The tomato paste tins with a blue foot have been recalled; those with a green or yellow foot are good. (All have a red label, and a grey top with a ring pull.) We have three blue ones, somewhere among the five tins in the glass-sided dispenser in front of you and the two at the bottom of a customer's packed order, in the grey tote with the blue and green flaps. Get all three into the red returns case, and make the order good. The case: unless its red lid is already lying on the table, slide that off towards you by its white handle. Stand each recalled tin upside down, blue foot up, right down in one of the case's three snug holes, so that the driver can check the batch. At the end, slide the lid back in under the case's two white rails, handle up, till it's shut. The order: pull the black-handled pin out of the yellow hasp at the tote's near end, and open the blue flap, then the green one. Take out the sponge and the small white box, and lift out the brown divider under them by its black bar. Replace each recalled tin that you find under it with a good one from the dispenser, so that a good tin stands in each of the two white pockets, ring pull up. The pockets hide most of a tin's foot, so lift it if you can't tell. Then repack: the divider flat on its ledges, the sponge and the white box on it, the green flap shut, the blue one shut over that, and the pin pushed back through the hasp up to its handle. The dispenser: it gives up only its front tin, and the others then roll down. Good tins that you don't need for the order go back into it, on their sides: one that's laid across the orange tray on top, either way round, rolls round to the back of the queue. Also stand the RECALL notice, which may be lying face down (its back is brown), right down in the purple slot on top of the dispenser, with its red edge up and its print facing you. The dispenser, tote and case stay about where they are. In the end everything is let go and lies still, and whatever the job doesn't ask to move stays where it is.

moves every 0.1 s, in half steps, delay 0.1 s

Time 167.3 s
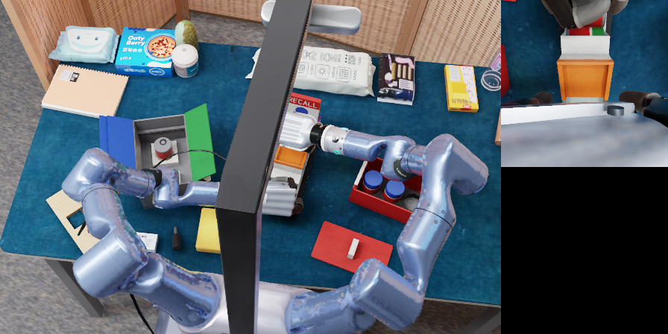C561 R524821443503599510404500529070e590735379 L517850423512591541596500472076e420772398

L498506498500500500460
L498500498500500500474
L500500498500500500477
L500500498498502500477
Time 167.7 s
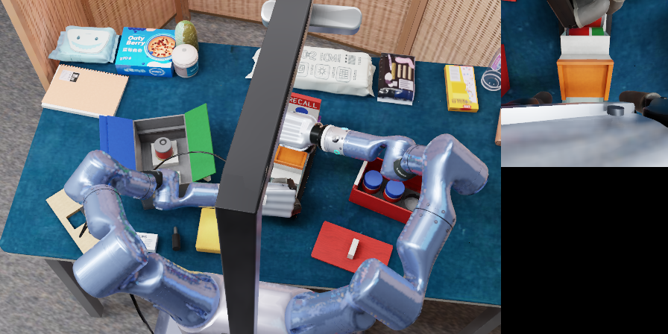C561 R524821443503599510404500529070e590735379 L517851423511590541596501472059e420773398

L500500498498500500477
L500476498
L500454498
L503432496
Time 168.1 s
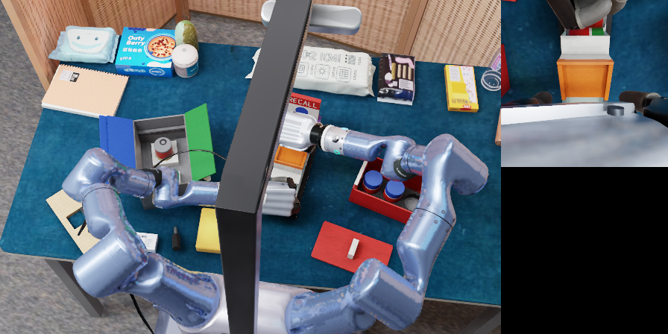C561 R524821443503599510404500529070e590735379 L516849423510591541596501472059e419771399

L503424496
L505450495
L505480493
L501498496
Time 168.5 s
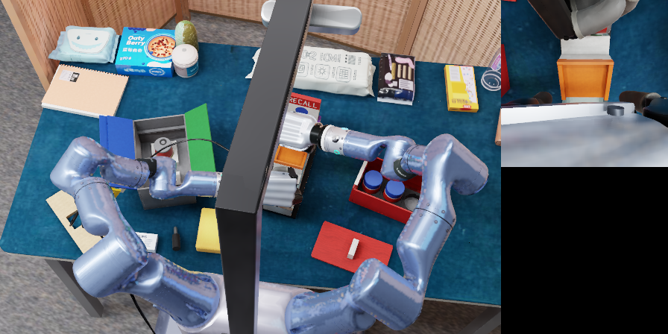C561 R524821443503599510404500529070e590735379 L516838423511591540596501472059e415763400

hold
hold
hold
R503480492498508514492 L500476500502496484490
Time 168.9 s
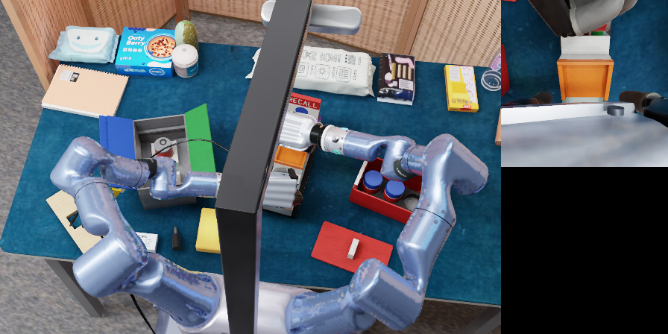C561 R524821443503599510404500529070e590735379 L516838423511591540596501472059e415764399

R508462481495516529492 L500454502504492469490
R511452478496522533500 L498444500503490461490
R509450477496522533500 L498442502503490461490
R509450475494520535500 L497444504504488463490
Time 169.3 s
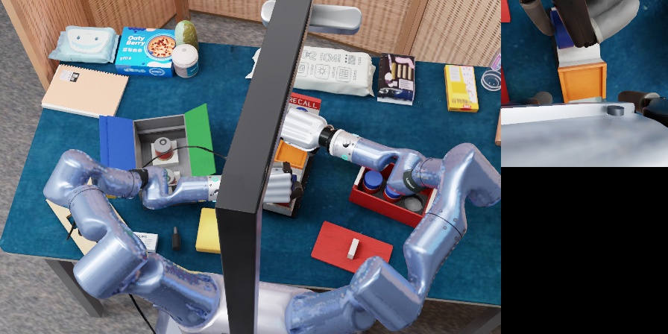C561 R525814439486599509409484539069e598736374 L516829423527586544595482476059e410770394

R511450476494520535500 L497444504504488463490
R509450479496520535500 L497444504504488463490
R509450479496520535500 L495444507504488463490
R511452476494522535500 L495444505504490463490
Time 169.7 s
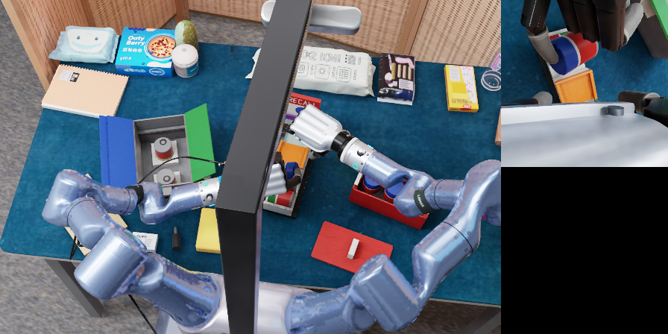C561 R526804434464593509422465552069e606739366 L516818424544576548589459483059e408778388

R511452476496522535500 L497444504506490463490
R509450477496520535500 L497444506506488463490
R509452477494520535500 L495444507506488463490
R509452477496520535500 L495444505506488463490
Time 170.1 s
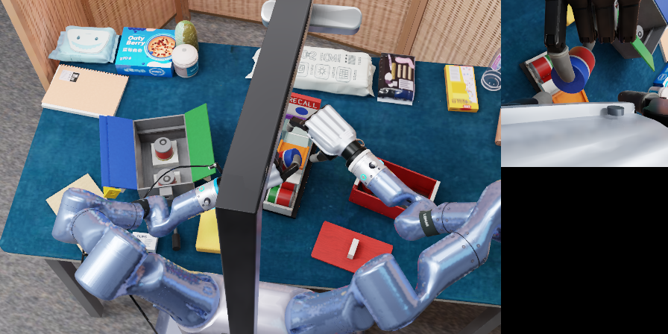C561 R528794429444582512441450563069e611742358 L516807424558560554577437488059e411787383

R509452477496520535500 L495444505504488463490
R506470487496512521500 L496466502501494478490
R504490498499504506500 L496490502501498492490
hold
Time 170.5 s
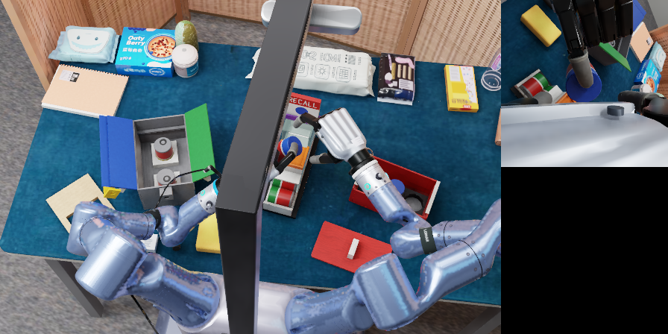C561 R529787425431571517458442570069e614746354 L515798425566547559564424490059e415793379

hold
hold
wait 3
R488514503
R479526507
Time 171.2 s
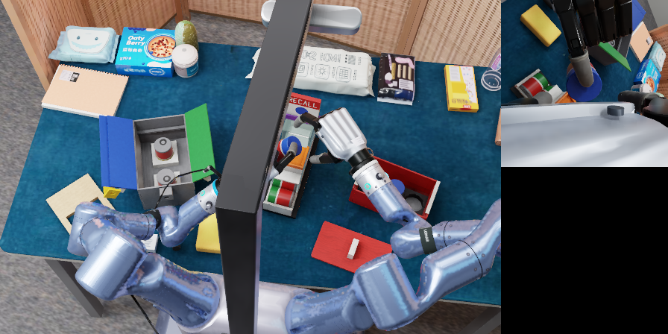C561 R529787425432571518458442570069e614747354 L515798425566547559564423490059e416793379

R474528503500502502500
R484518502
R486514502
R488514503
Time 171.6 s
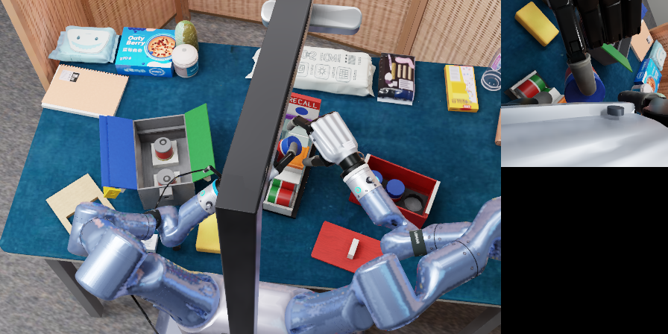C561 R525792426432570519459441570069e612754357 L515798425566547559563423490059e416793379

R486514502
R488512501
R488512501
R486512502
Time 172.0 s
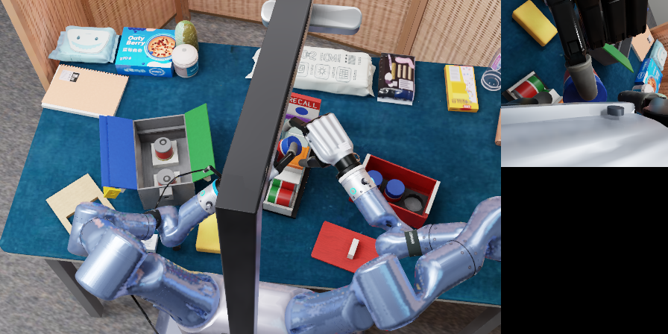C561 R523794427432570519459441570069e611757358 L515798425566547559563423490059e416793379

R488510501
R494506501500498500460
R498504500500500500460
R498502500500500500481
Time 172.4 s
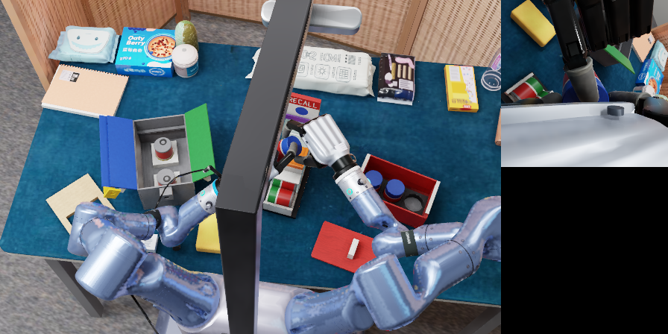C561 R522795427432570519459441570045e611759359 L515798425566547559563423490059e416793379

R498502498498500500480
R498502498498500500480
hold
hold
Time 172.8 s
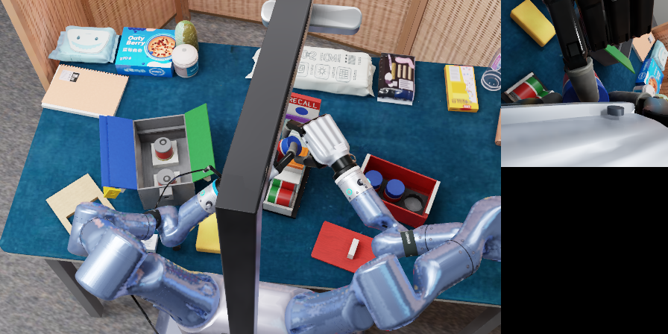C561 R522795427432571519459441570045e610759359 L515798425566547559563423490059e416793379

hold
hold
L500500500500500502524
L500500500500500502524
L500500500500500500518
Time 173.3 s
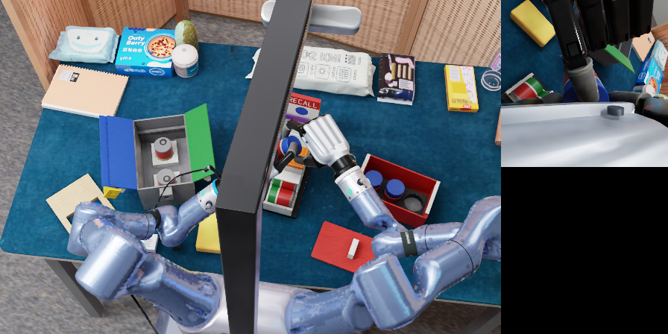C561 R522796427432571519459442570045e610759359 L515798425566547559564423490064e416793379

L500502500500500500505
hold
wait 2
L478490485
L458476467
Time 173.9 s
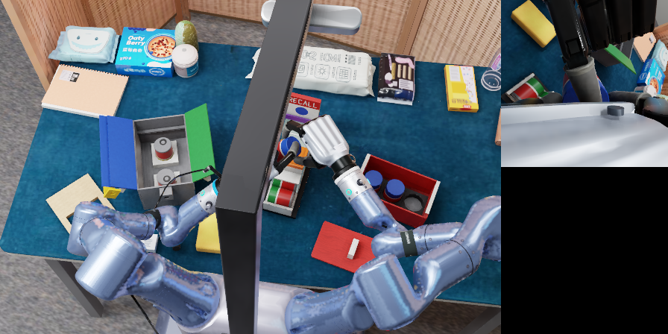C561 R522796427432571519459442570045e610759359 L514798425565547559564424490070e414793379

L464480470498500500500
R528510499497506494490 L465490476494498501460
R556522497493514489490 L455496479494496503460
R574530499490520485490 L447496478492496503473
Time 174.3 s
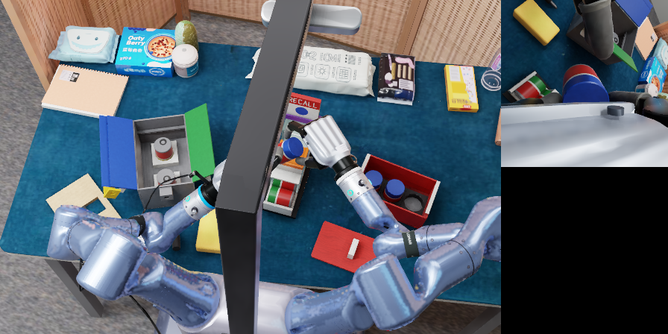C561 R525797427434573520459443572045e611758358 L506794420564548560564424492044e406789375

R550520498493514491490 L466498484494496503495
R548520498493514491490 L458502489494494503500
R560524497490516487490 L442508487491494505500
R574530497490520485490 L428510489489492505500
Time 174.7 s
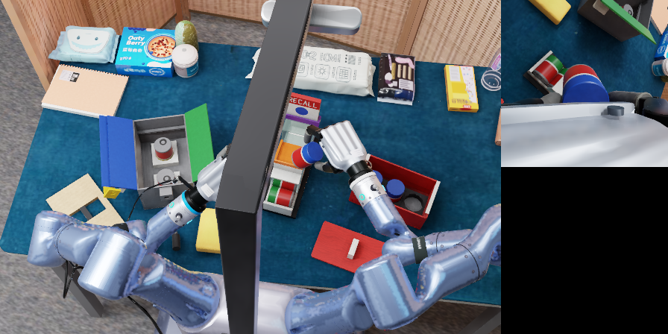C561 R536801426443579522463451579045e614754354 L497794417561552560567425497028e398785370

R550520498493514491490 L454506489492494503500
R548520496493514491490 L452508490493494505500
R560524497492516487490 L440510489491492505500
R574530497490520487490 L428512489489490505500
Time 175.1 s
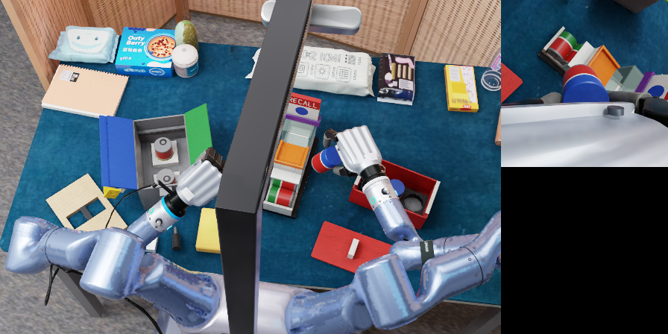C561 R547806426452584524468458585045e616751350 L485796415556557560569428505028e391779364

R550520498493514491490 L453508492490494503500
R550520496493512491490 L451508492490494503500
R560524495490516487490 L438510489491492505500
R574532495490520485490 L426512489489490507500
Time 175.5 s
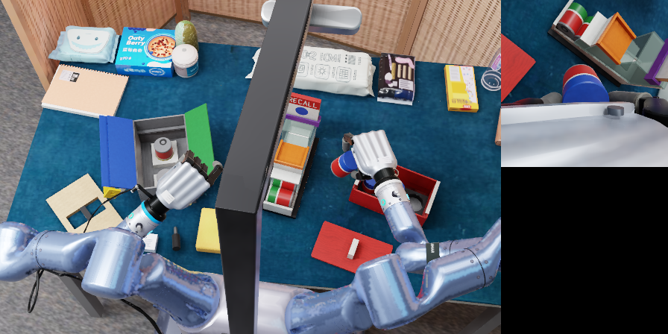C561 R558810425461589524474465590045e617748348 L473798413551563559571431513028e385773359

R548520496493514491490 L453508492492494503500
R552520496493514491490 L453506492492492503500
R562524496493516489490 L436512490491490505500
R574530497490520485490 L426512489489490507500
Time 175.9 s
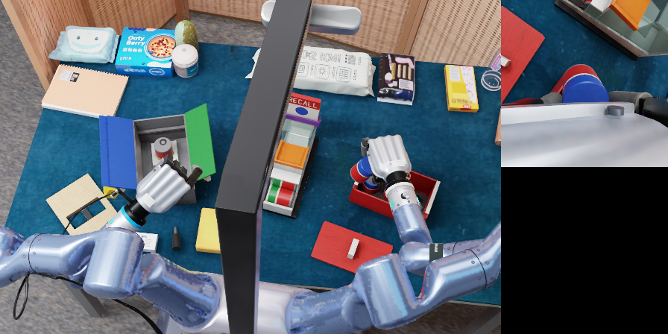C561 R569815425471593523481471594045e617746346 L462800412545568558572434521028e382766354

R552520496493514489490 L449510494493494505500
R548518496493512491490 L449510494493492505500
R560524497492516487490 L437514492489490505500
R574530497490520485490 L424514489489490507500
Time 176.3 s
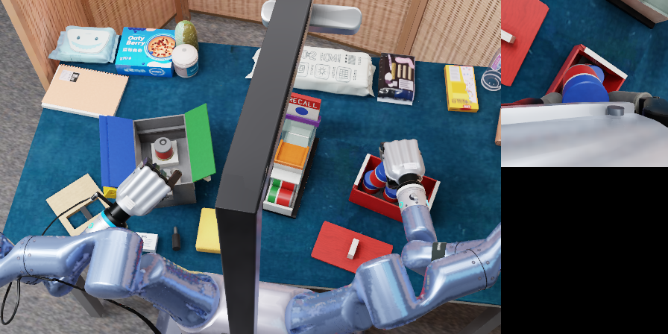C561 R580819424481596520489478597045e617745346 L450801410540573556573438529027e379760349

R548520498493514491490 L449510492493492505500
R544520497495512491490 L449510494493492505500
R552524498493514489490 L437512492491492505500
R564532496490518487490 L422514491489490507500
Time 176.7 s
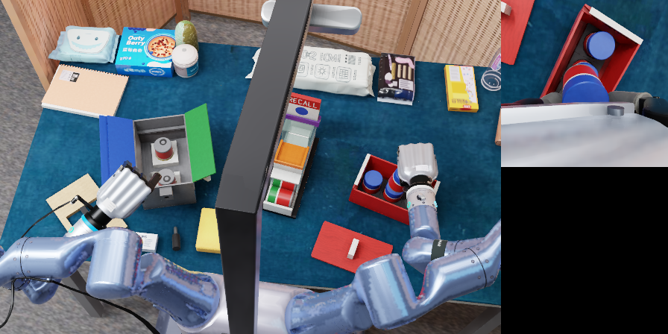C561 R591824424491598517498483599045e617746347 L439803408535577553573442536027e378754346

R542520499495512491490 L449512492493494505500
R530526496495508495490 L449512492495494505500
R528536499495506495490 L437514492493494505500
R532546496495508493490 L422518491491492507500
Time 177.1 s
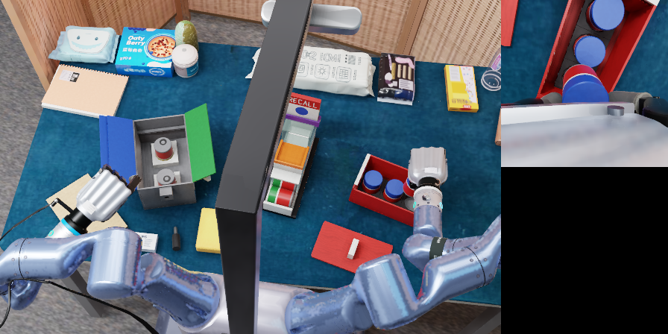C561 R600829424498599513505487599045e616748349 L427805407530581550573446543027e378751344

R520532496498506496490 L447512494495496505500
R512536497 L447514494495498505500
R508546499 L437518492492498503500
R503558496 L425520493493496505500
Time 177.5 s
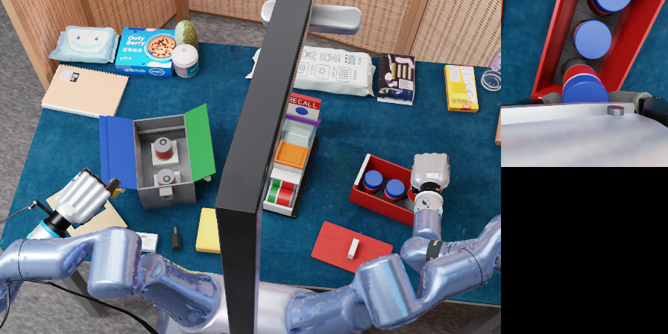C561 R603837424500599512507488599045e616754350 L415808405527584547573450547027e378750343

R503536496 L451514494497496504500
R503514496 L451522498495498507500
R504502500 L443532499491500505500
R504502500 L440532503491500507500
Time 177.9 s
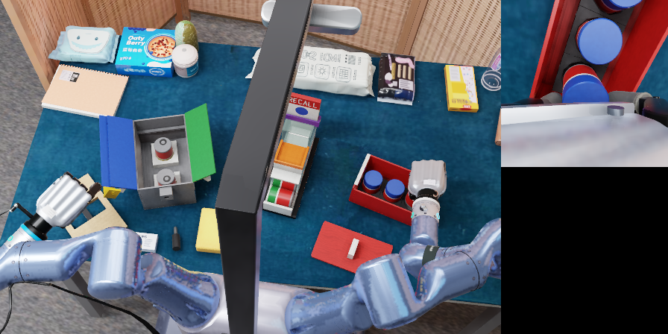C561 R603843423500599512507488599045e615760350 L405812404525587543573454550027e378753343

L450542506489500509500
L453554510487500512500e506540503
L463546511489500509500e506536501
L470548518489498511500
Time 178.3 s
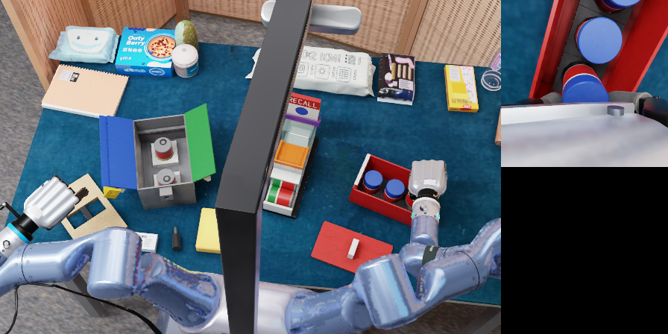C561 R603843423500599512507488599045e615760350 L395821405522591535575462554027e379760344

L478560521486500514500
L484560518485500512500
L492560519484498514500
L501566522482498516500
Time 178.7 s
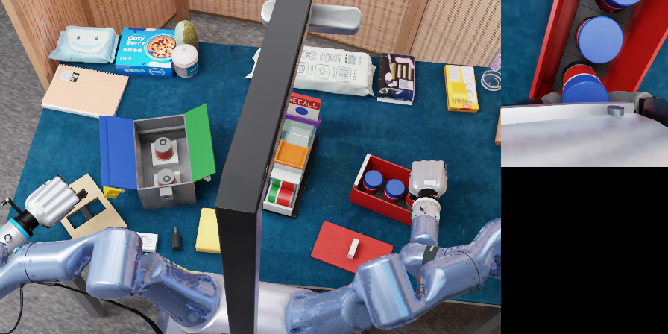C561 R603843423500599512507488599045e615760350 L392832409513595527578473557027e380764347

L507566521480498515500
L506544513487498510500
L505536511489498507500
L505536511489498507500
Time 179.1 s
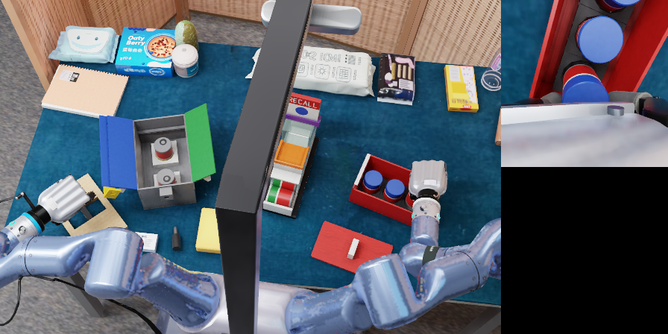C561 R603843423500599512507488599045e615760350 L392843413504599516579487560027e380762351

L504534514489498507500
L503528510491498507500
L501522510495500505500
L503518506494500503500
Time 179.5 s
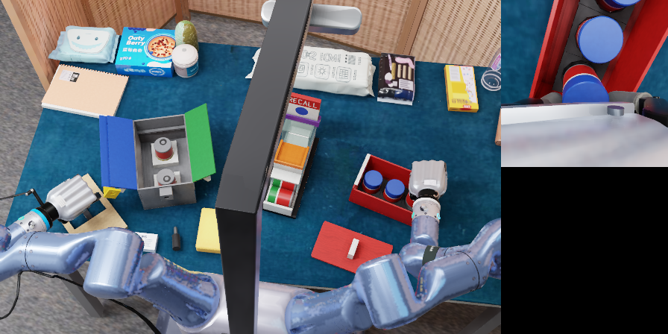C561 R603843423500599512507488599045e615760350 L393849415499599510579494562027e380761354

L501516506495498505500
L500514504497498504500
L500512504496500502500
L500514504496500502500
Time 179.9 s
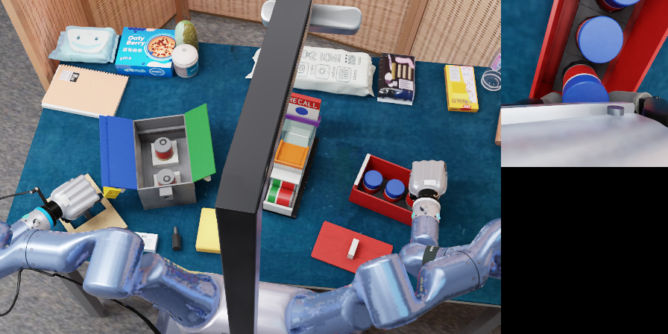C561 R603843423500599512507488599045e615760350 L394852416497600507578498562027e381762355

L499512504
L500506502
hold
hold
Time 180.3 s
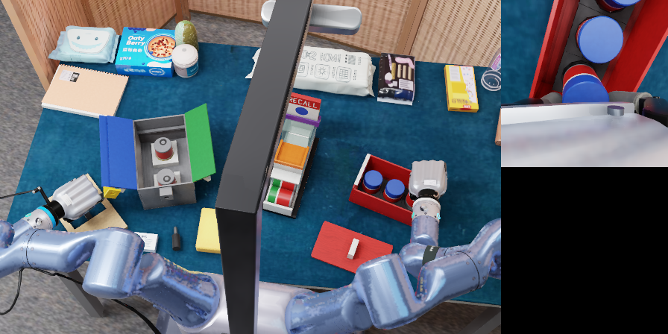C561 R603843423500599512507488599045e615760350 L394853416496600506579499562027e381762356

hold
R500506500500500498490
R500514500502500498490
R498512498
R498512498
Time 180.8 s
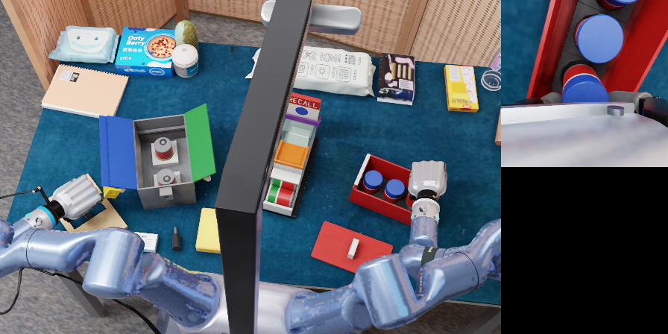C561 R604844423501599512508488599045e614761350 L394853416496600506578499562027e381762356

R500512500
R498516498
R498518496
R497522494
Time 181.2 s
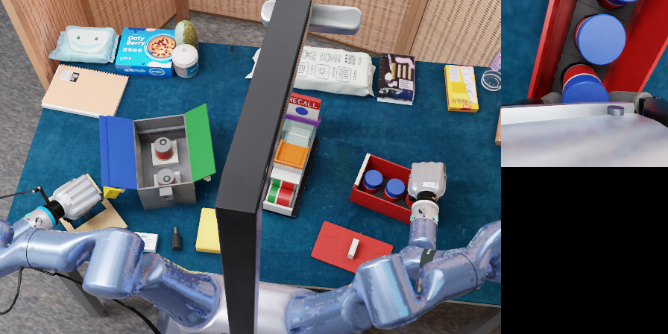C561 R604846424502599513507486599045e614764350 L394853416496600506578499562027e381762356

R498514496
R498506498
R498502498
R498502498
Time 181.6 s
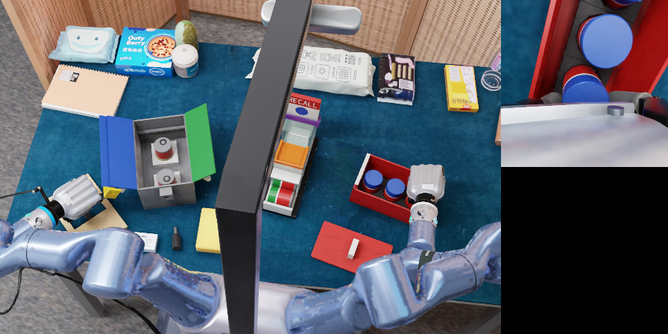C561 R604848423501599513508487599045e614765350 L394853416496600506578499562027e381762356

R498502498
R498502498
R498502498
R498502498
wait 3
R500502498500500500518
R500502500500500500518
R500500500500500500513
hold
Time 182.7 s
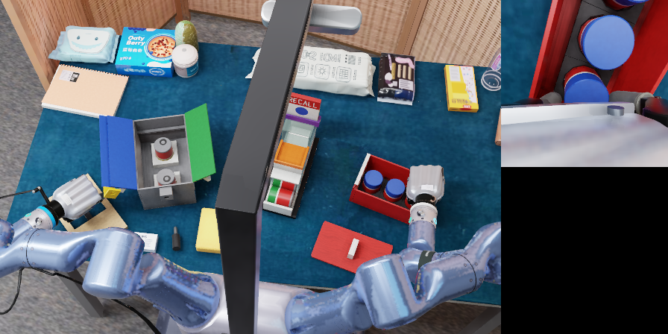C561 R603848423501599512507488599050e614765350 L394853416496600506578499562027e381762356

hold
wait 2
R502488500
R502478500
R500464502
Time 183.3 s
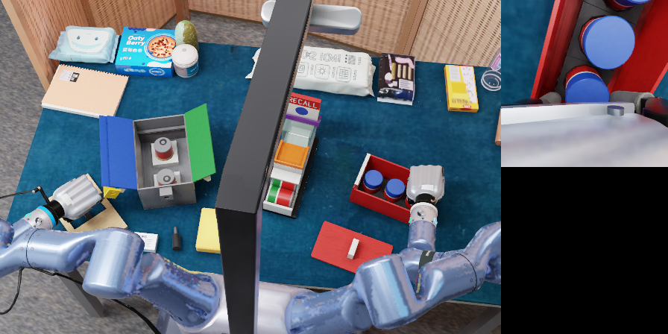C561 R604847423501599512507488599051e614764350 L394853416496600506578499562027e381762356

R499456504
R499472506
R500490504
hold
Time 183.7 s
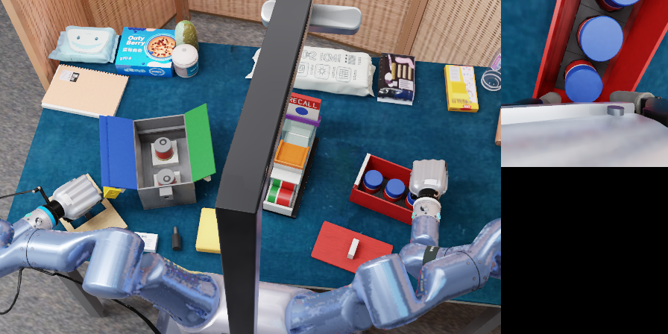C561 R604841423501599512508488599051e615759349 L394853416496600506578499562027e381762356

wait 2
R479496480501504512510
R459492459503508526510
R472496465502506520507
R474496465502508518500
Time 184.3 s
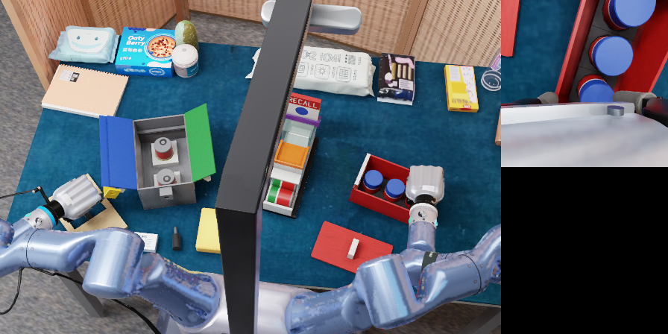C561 R598841418491599513512488599058e616760347 L394853416496600506578500562027e381762356

R460496455503510526500
R468500466503508522500
R468504468502508520500
R453506459503508526500
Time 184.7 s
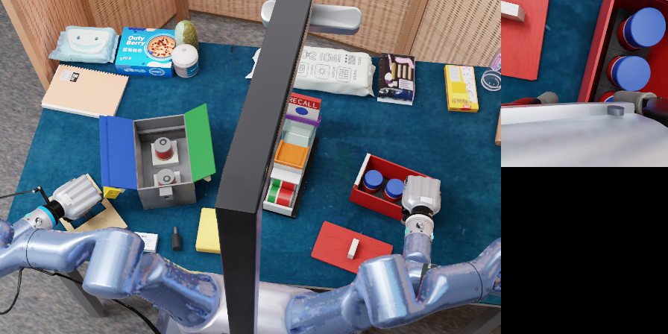C561 R592840411478596516519488597058e617762342 L394853416496600506578500562027e381762356

R459508465500506520500
R462510468500508518500
R451512464501510524500
R455514465501508522500
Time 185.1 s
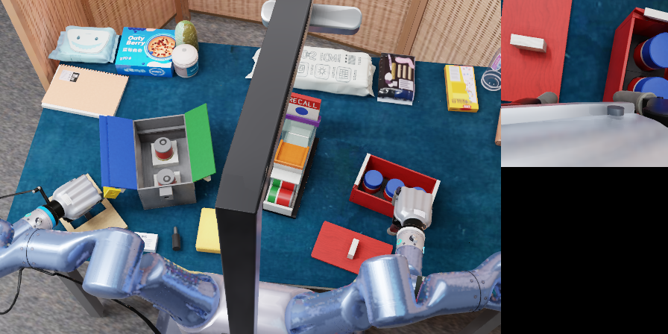C561 R583841404464591519526490596058e616768337 L394853416496600506578500562027e381762356

R456516471500508520500
R450520470501508522500
R450520468501506522500
R475512481499504510500
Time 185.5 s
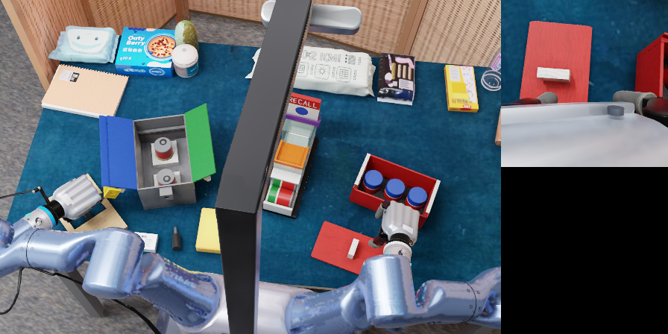C561 R573845398451585521532495595058e614776332 L394853416496600506578500562027e381762356

R480510486499504508500
R476510487501506510500
R474512485501504510500
R480510488499504508500
